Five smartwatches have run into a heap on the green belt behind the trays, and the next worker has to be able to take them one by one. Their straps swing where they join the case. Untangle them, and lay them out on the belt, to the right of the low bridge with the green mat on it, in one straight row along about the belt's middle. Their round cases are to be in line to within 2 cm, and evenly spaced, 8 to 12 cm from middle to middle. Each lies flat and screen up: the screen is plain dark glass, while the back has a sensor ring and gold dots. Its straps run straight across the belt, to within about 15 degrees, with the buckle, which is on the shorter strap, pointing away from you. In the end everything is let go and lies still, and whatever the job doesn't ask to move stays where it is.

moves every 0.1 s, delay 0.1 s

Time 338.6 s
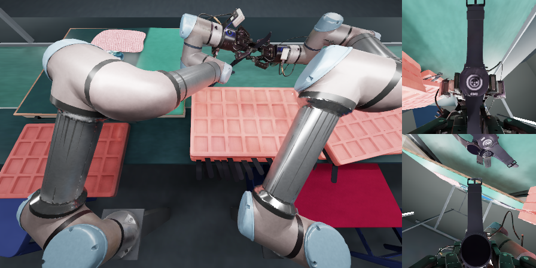C566 R554613401400498502497540409042 L563604397594532511503460592018

L500501500500500500518
L500501500500500500518
R507503501 L496500500500500500518
R512505502 L493498500500500500518
R517507503 L490497499500500500515
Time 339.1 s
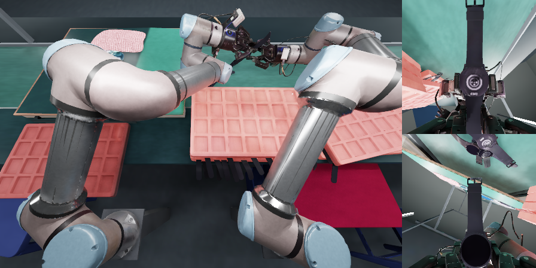C566 R555613401400498502497540408042 L563604397594532511503460592021

R513507502 L491496499
R515507502501499499490 L490496499
R516508503502499497490 L489496499
R518509503503498496490 L487496499
R515508503503498496490 L489496499
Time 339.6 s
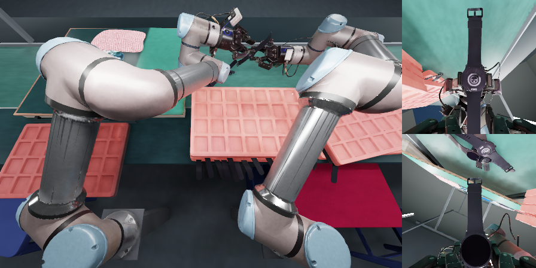C566 R560615402400499502498540409042 L560604397594532511503460592036

R516508504505497494490 L489496499
R517509504506496492490 L488496499
R518510505508496489490 L487496499
R515508504507496490490 L489497500
R516508504508496489490 L489499501500499501500
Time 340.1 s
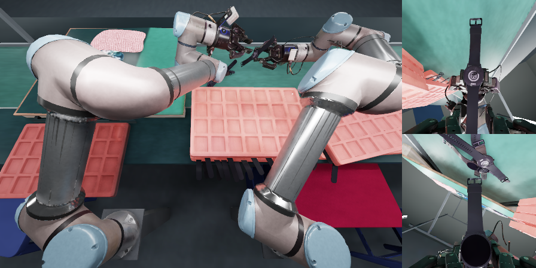C566 R565618403400506499504545411042 L557603396594532511503460592036

R517506505508496489490 L489501503499497502500
R518508505509495488490 L489503504499496503500
R515506505508496490490 L490503504499496503500
R516506505508495489490 L492505505498494504500
R517506505508495489490 L494507506497492505500
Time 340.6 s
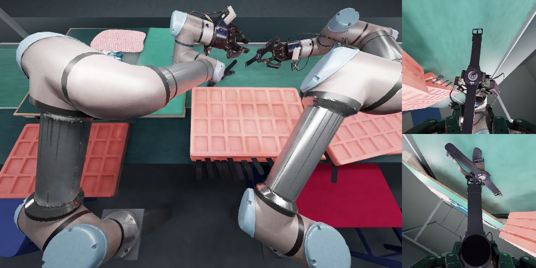C566 R570621404402517495513551415042 L554603397593534513502461592036

R519507505509495488490 L495509507497490506500
R515506505508496490490 L497508506497491505500
R516506505508496489490 L499509506497491505500
R517507505509496489490 L499510507497491505500
R519507506509495488490 L500511507497491505500
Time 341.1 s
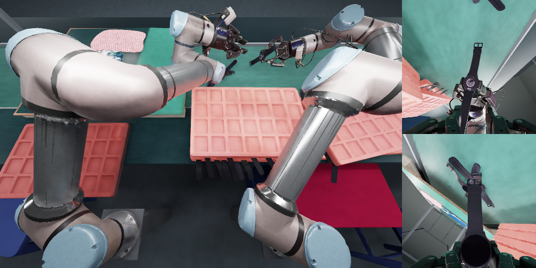C566 R576623406404528493523556420042 L552605399590539520495464593036

R516506505508496490490 L500509506498493504500
R516506505508495489490 L500509506498492504500
R517506505508495489490 L500510507497492505500
R519507506509495488490 L500511508497491505500
R515506505508496490490 L500509506497493505500
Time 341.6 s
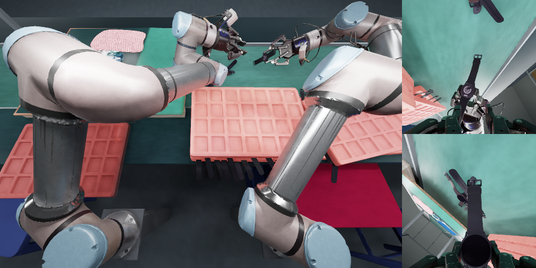C566 R581626407409540491533559426042 L552608401586544526489466593036

R516506505508496489490 L500510506497492505500
R517506506509495489490 L500510507497492505500
R519507506509495488490 L500511507497491505500
R515507504507496490490 L500509506498493504500
R517506505508496489490 L499509506498492505500
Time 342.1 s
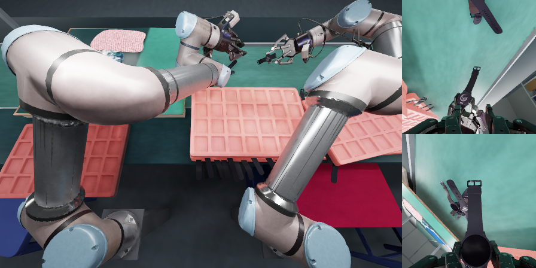C566 R586628409414550491543561433042 L552611403581550532483468593036

R517506505508495489490 L499510507498492505500
R519508506509495488490 L499511507497491505500
R515507505507496490490 L500509506498493504500
R516507505508495490490 L500509506497492505500
R517507505508495489490 L500510507497492505500
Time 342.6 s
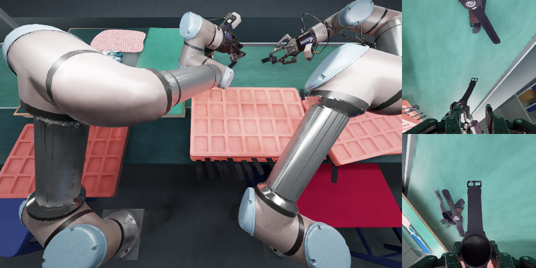C566 R592630411421561492553561441042 L552614405576554537477469592036

R519508505509495488490 L500511507497491505500
R515506504508496490490 L500508506498493504500
R516506505508495489490 L500508507498493504500
R517507505508495489490 L500508507498492505500
R519508506509495488490 L500509508498491505500
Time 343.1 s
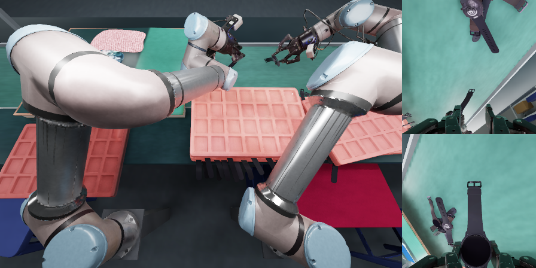C566 R597633412428569494561559447042 L552618407570558541472471591036

R515506505508496490490 L500508506498493505500
R516507505508495490490 L500508507498492505500
R516507505508495489490 L500508507497492505500
R518508506509495488490 L500509508497491505500
R515506505507495490490 L500508506498493504500
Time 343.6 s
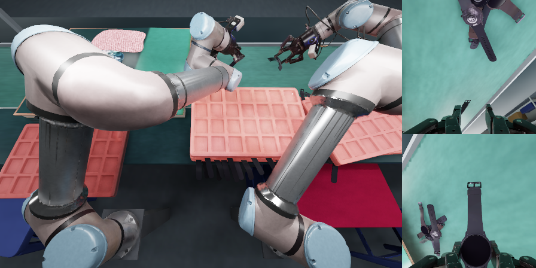C566 R602635414436577497569556455042 L552620409564563545466471589036

R515506505508495489490 L500510507498492504500
R516507505508495489490 L500512507497492505500
R517507506509495488490 L500514508497491505500
R514506505508496490490 L500512506497493505500
R515506505508495490490 L500512507497492505500
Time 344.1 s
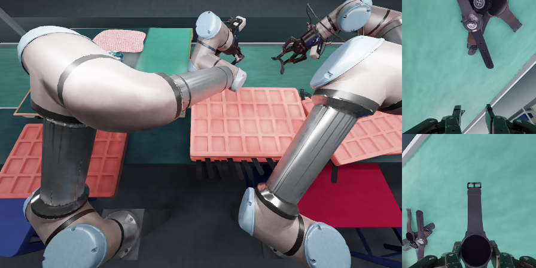C566 R608637416445584501578551463042 L552622411557567548460472587036

R516507505508495489490 L500512507497492505500
R518508506509494488490 L500513507497491505500
R514506505507495490490 L500511506498493505500
R515506505508495489490 L500512506498493505500
R516507506508495489490 L500512507498492505500
